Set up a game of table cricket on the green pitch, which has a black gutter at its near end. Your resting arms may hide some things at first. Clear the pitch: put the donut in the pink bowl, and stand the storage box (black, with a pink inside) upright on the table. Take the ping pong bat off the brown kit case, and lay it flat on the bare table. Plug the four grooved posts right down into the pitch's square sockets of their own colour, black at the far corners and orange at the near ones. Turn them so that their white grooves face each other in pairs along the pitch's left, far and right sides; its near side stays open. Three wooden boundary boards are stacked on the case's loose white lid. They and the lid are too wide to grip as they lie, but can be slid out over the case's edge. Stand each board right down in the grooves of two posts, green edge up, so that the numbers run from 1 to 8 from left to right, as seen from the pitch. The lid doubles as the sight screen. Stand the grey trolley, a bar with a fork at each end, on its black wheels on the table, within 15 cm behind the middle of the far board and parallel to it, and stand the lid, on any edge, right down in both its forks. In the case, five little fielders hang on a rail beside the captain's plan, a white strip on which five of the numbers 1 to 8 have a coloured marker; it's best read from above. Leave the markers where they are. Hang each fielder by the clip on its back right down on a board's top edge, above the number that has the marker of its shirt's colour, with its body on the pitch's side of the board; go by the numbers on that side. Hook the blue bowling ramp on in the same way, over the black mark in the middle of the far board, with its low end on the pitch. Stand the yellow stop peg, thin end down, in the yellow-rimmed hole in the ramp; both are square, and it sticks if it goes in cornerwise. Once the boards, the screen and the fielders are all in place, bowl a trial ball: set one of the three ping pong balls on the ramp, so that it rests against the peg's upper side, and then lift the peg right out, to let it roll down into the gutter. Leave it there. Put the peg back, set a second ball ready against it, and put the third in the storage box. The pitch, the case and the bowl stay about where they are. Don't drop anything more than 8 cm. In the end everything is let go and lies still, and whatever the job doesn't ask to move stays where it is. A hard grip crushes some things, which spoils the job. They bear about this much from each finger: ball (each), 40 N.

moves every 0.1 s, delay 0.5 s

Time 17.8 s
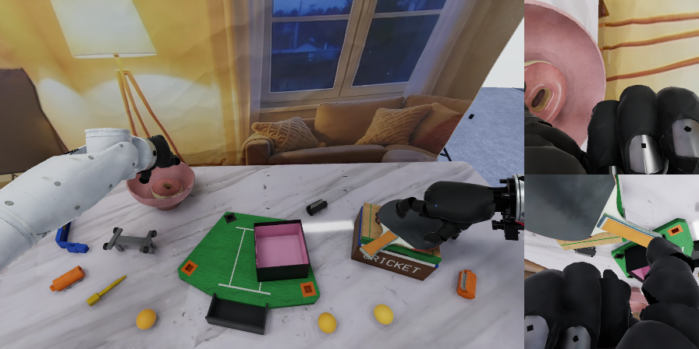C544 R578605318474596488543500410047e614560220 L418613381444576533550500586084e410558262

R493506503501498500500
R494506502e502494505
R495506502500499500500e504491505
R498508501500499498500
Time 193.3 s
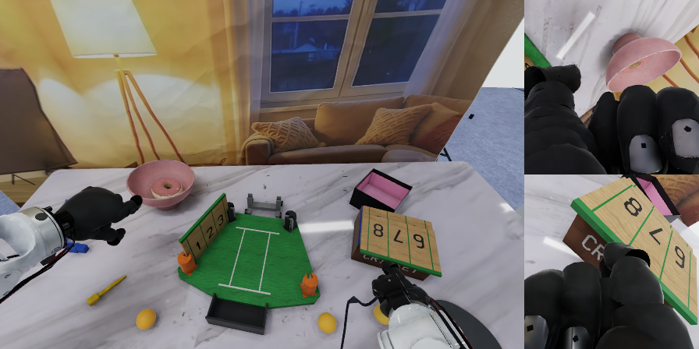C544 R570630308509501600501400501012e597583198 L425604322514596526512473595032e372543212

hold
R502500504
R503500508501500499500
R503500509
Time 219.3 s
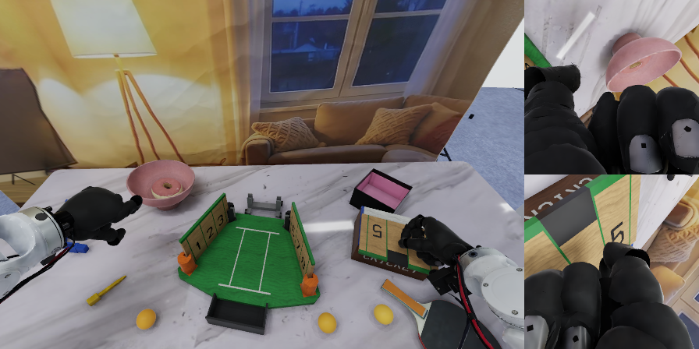C544 R578620320430552549429451449000e622540218 L425604322514596526512473595032e372543212

R492496494501512513500
R494496495501513513500
R493496494501512513500
R494496494501513513500
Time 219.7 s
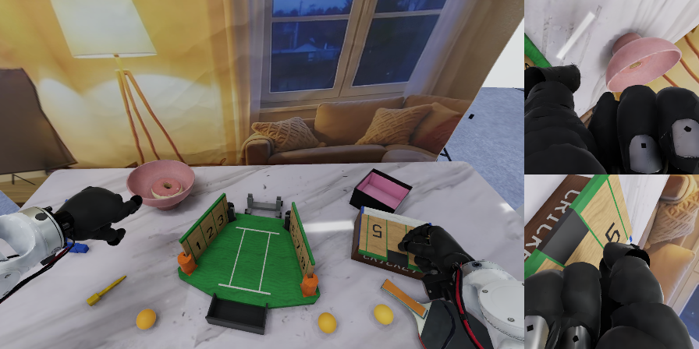C544 R577618317434538564430439464000e622541217 L425604322514596526512473595032e372543212

R493497494501513513500
R492497495501512513500
R493497495501512513500
R494497495501513513500
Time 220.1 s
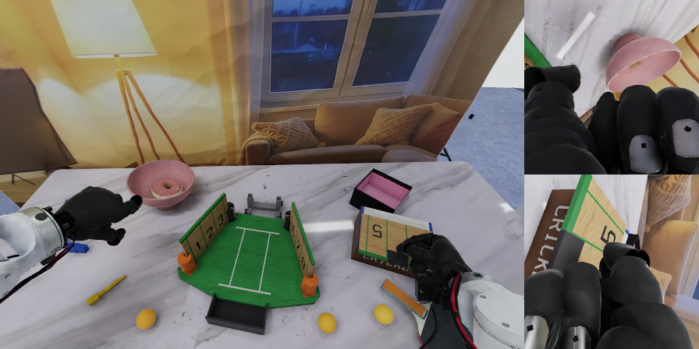C544 R575617315441525577437426476000e621543218 L425604322514596526512473595032e372543212

R494498494501513513500
R493499495501513513500
R493501495501513514500
R493502495501512514500e495514499
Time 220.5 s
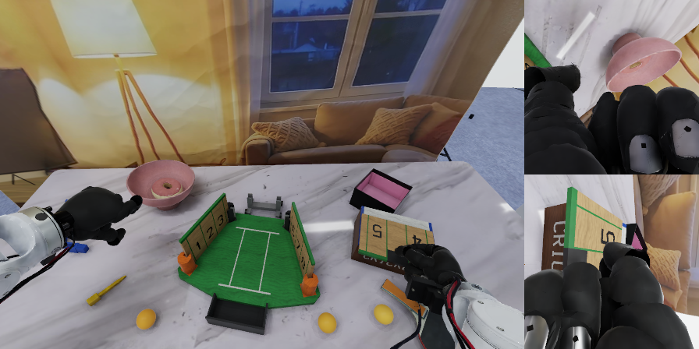C544 R574617312454514588448415487000e620546219 L425604322514596526512473595032e372543212

R494503495501513513500e495514499
R495507494500514513500
R494510494501513513500
R495515496501512512500
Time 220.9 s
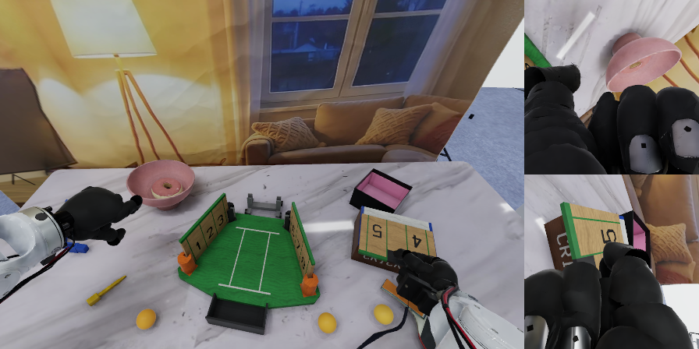C544 R572617309472506596464407495000e619549220 L425604322514596526512473595032e372543212

R496519496500510510500
R497516498501508508500
R500513502501506506500e493516494
R501510505501504504500e494514493
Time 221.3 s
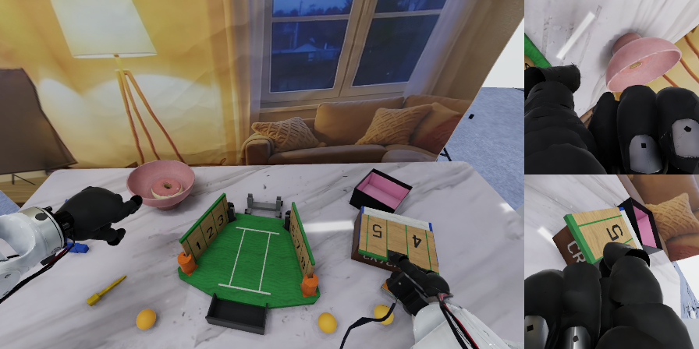C544 R570620307490501600482402500000e617555221 L425604322514596526512473595032e372543212

R503508505500504503500
R502506505500503502500
R501504506501502502500
R501505505501502503500
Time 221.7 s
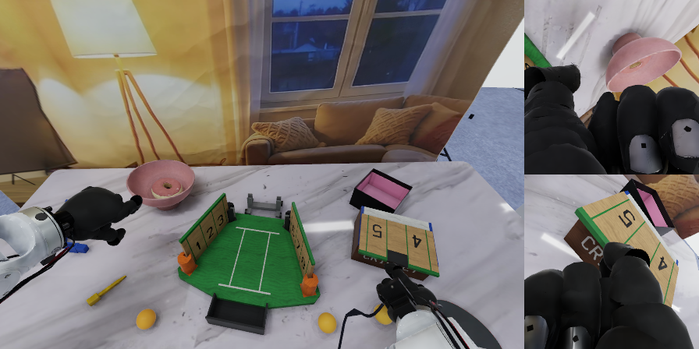C544 R569627306502501600494400501000e614560221 L425604322514596526512473595032e372543212

R502504506501503503500e494512492
R502503505e494512491
R501502501
hold
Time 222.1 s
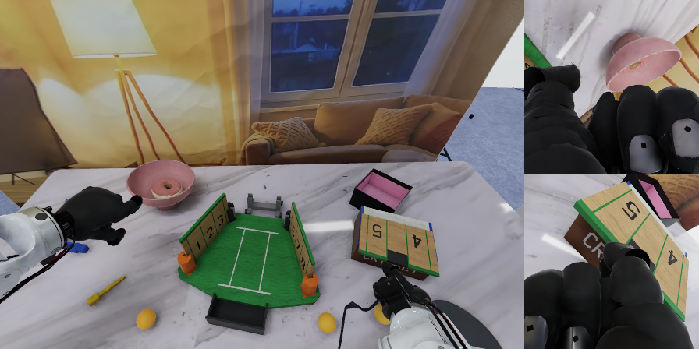C544 R570631307507501600498400501000e612565220 L425604322514596526512473595032e372543212

R500498502
R500498502
R500498502
hold
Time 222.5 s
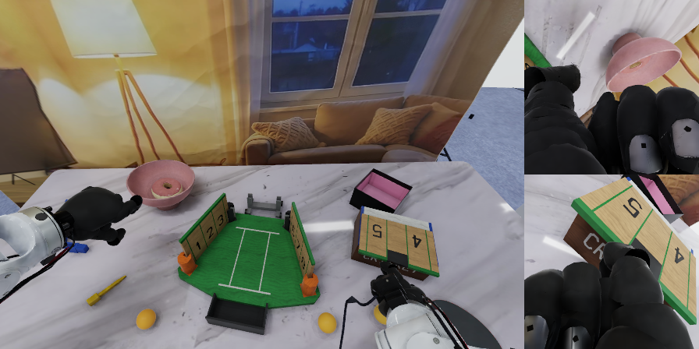C544 R570632308509501600501400501000e610567218 L425604322514596526512473595032e372543212

hold
hold
R500500500500500500532
R500500500500500500532
R500500500500500500518
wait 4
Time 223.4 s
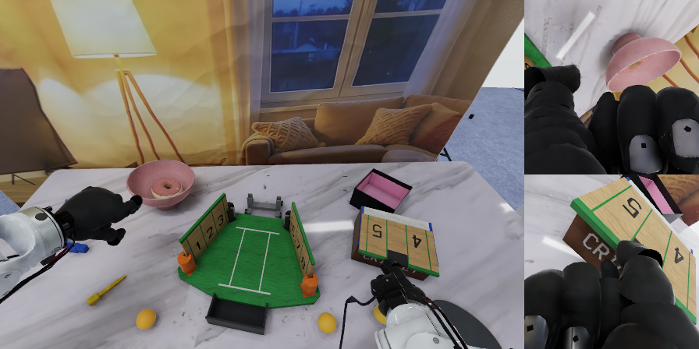C544 R570632309509501600501400501027e610568218 L425604322514596526512473595032e372543212

R502500505
R503500508
R503499509501501500500
R502500508e495508497
R502500508501500500500e495508495
R503502506
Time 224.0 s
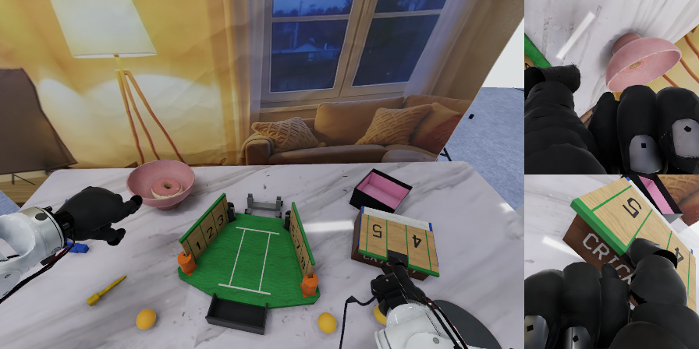C544 R570632309509501600501400501028e610568218 L425604322514596526512473595032e372543212

R503501506501500499500
R501500504
hold
hold
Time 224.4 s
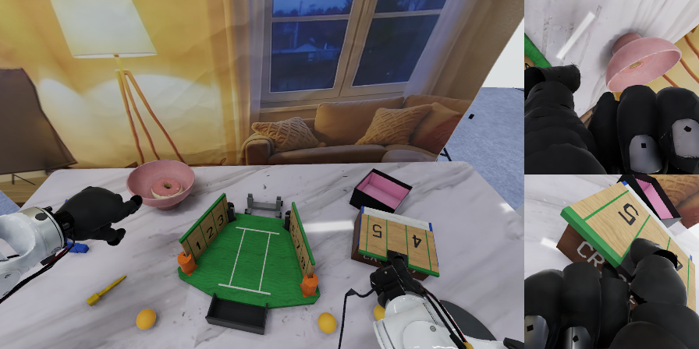C544 R571632313509500600501400500028e609569218 L425604322514596526512473595032e372543212

hold
hold
R500500500500500500470
R500500500500500500470
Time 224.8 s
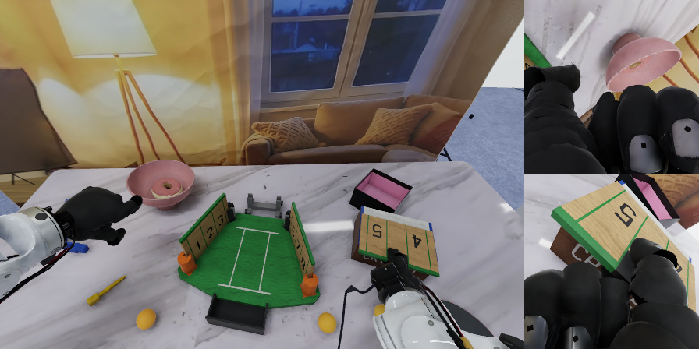C544 R572632314510499600500400499029e608570218 L425604322514596526512473595032e372543212

hold
hold
hold
hold
hold
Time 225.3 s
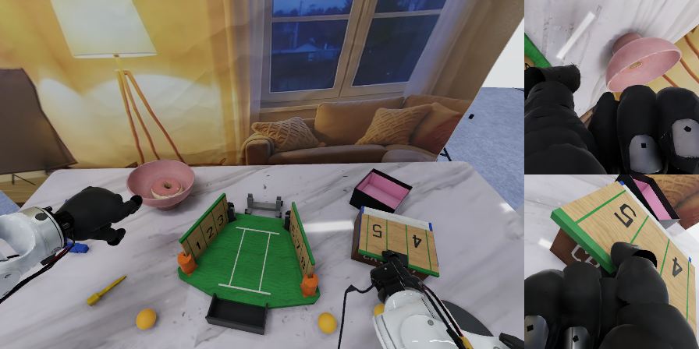C544 R572632315510499600500400499005e608570218 L425604322514596526512473595032e372543212

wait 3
R497479499502498499499
R494458499503496497499
R490453510507491494499
R488459520510487491499
R494478513506492494499
R499493503e500501497
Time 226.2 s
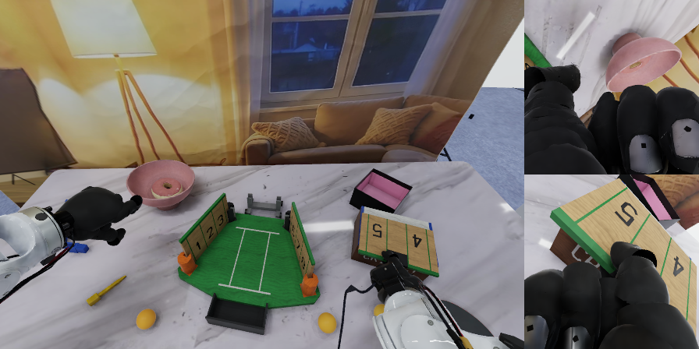C544 R572630314509499600499400499005e609569218 L425604322514596526512473595032e372543212

Re499503496
hold
hold
hold
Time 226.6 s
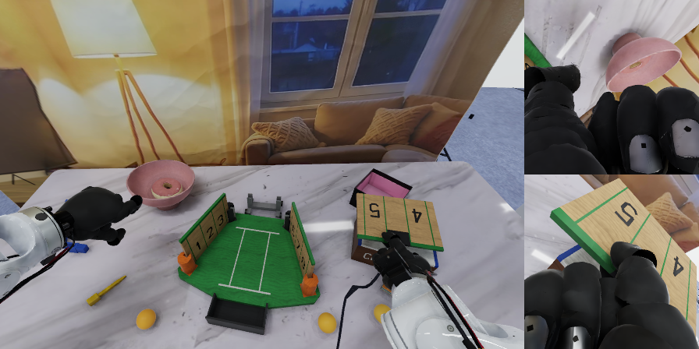C544 R568614319496489599491401489005e612565219 L425604322514596526512473595032e372543212

hold
R496485510504495496499
R491471518508489492499
R490464522511487490499
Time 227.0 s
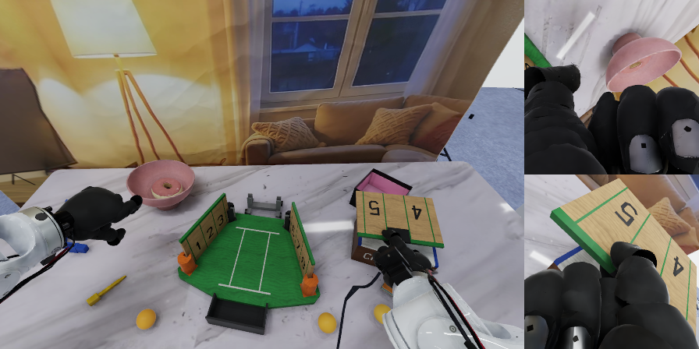C544 R568614319495489599491401489005e612565219 L425604322514596526512473595032e372543212

R490466522510487490499
R490467522510487490499
R492465522510487490499
R492468520509487489499
R492468519510488489499
R490473515509488488499
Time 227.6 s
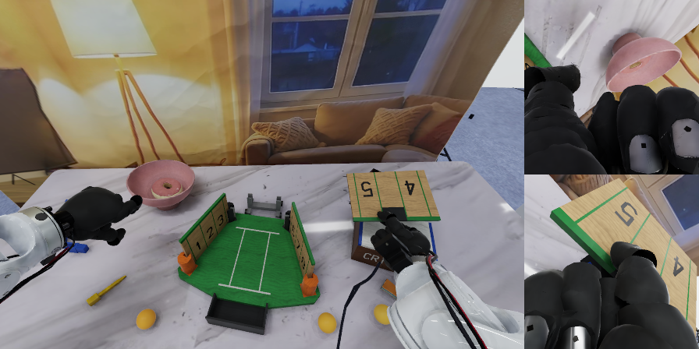C544 R563602327475478595482405474005e613562220 L425604322514596526512473595032e372543212

R489478511508488487499
R488481508507488487499
R488482507506489486499
R488482506506489486499
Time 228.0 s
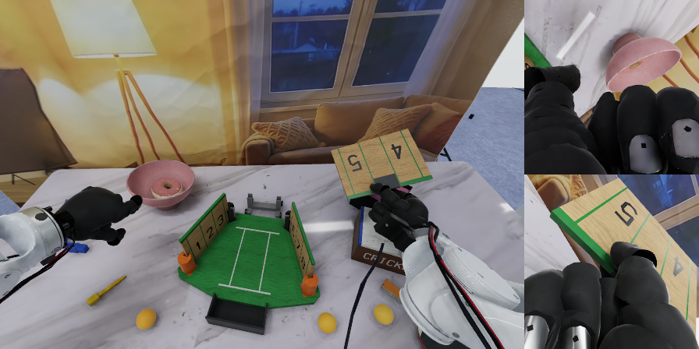C544 R558588335454471584475414456005e615558222 L425604322514596526512473595032e372543212

R487482506507488487499
R488483507507489486499
R488483507507489486499
R488484506506489486499
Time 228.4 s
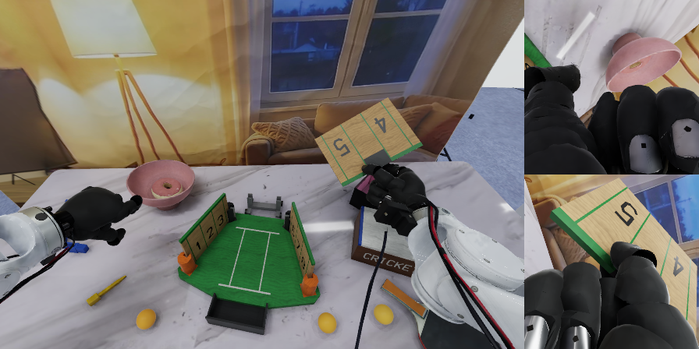C544 R552579339434474570468425442004e616555224 L425604322514596526512473595032e372543212

R490487506505490486499
R493492505504490485499
R494496504504491484499
R496499504504492483499
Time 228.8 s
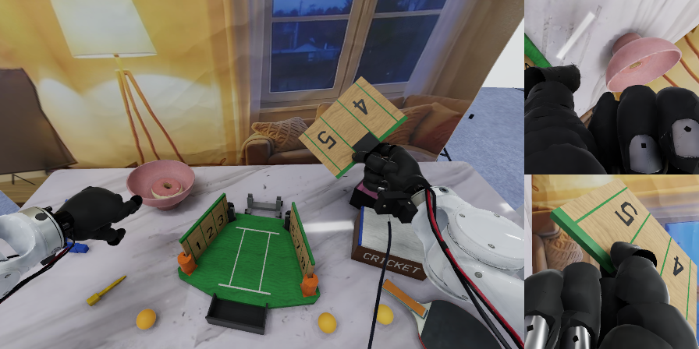C544 R545572341418482554466438429004e616553226 L425604322514596526512473595032e372543212

R495501503503492483499
R496501504502492484499
R495501504502491484499
R496502504503492483499
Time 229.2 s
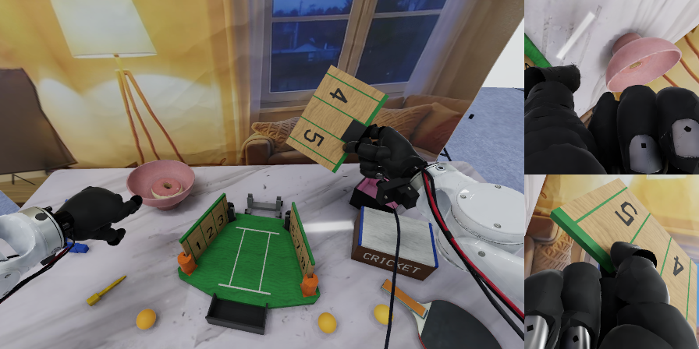C544 R541568342408499540465451420004e616550228 L425604322514596526512473595032e372543212

R497503504502493483499e497500507
R499506505501493483499e496500508
R501506507501494483499
R503508508500495483499
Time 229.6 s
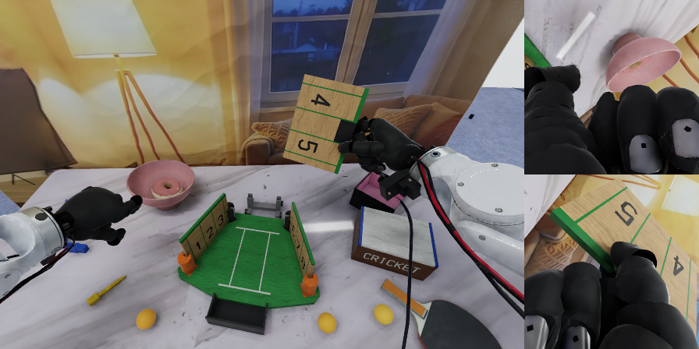C544 R538569343406519530465462414004e616548230 L425604322514596526512473595032e372543212

R503509507500495483499
R504510508500495482499
R503511508499495482499
R502511509499496482499
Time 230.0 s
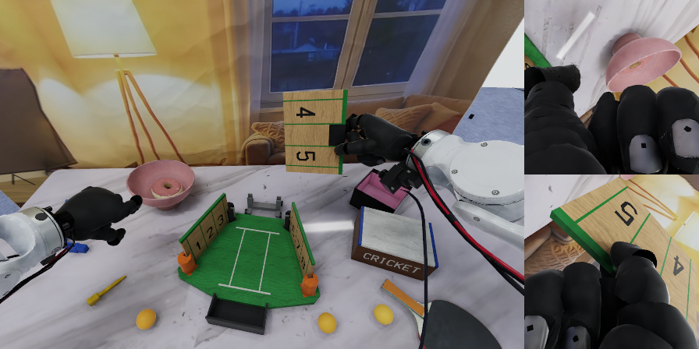C544 R537572345413546519467474409004e615547234 L425604322514596526512473595032e372543212

R501512510499497482499
R500512510498497482499
R500512510498496482499
R496512510498496481499
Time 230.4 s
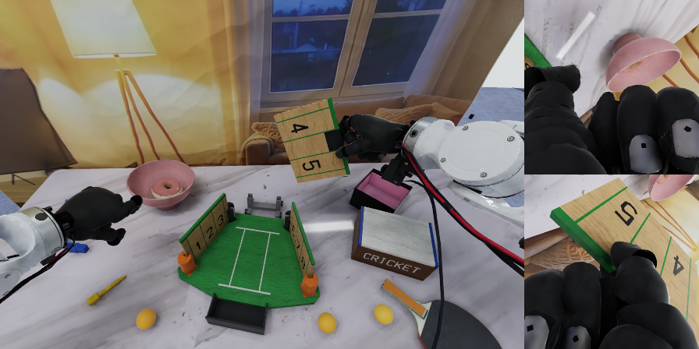C544 R539577347427568512468482407004e613545239 L425604322514596526512473595032e372543212

R493513509497497481499
R486512508497497482499
R483512508497497482499
R475512506497496482499
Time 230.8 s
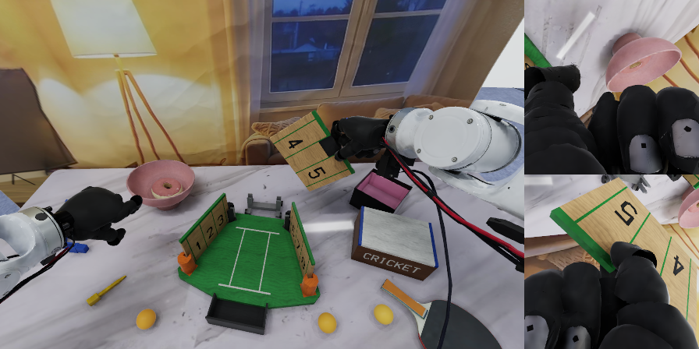C544 R539582351448585507470489405004e608542247 L425604322514596526512473595032e372543212

R470512504497495482499
R466511501497495483499
R466510499498496484499
R473508499498497488499
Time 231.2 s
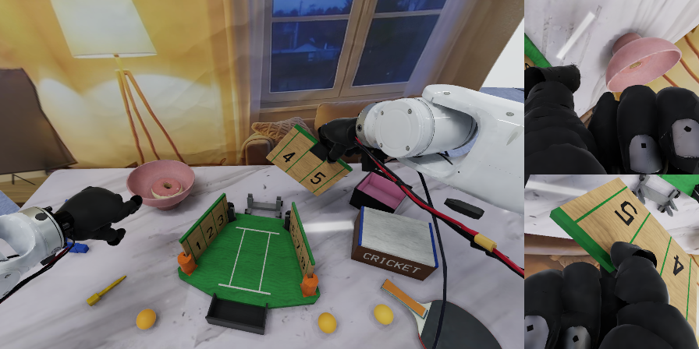C544 R535588354473596501471493404004e600539257 L425604322514596526512473595032e372543212

R473508497499498489499
R472509496500498488499
R469509493500497489499
R480506496500498492499
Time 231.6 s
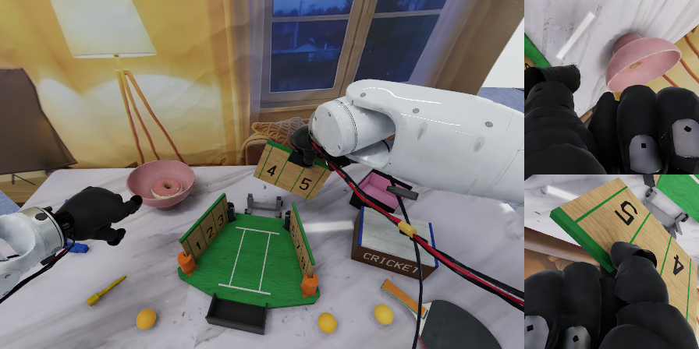C544 R523592355495600496476495403004e588536267 L425604322514596526512473595032e372543212

R488509498500499494499
R492512499500500496499
R492514498500500496499
R494512498500500497499
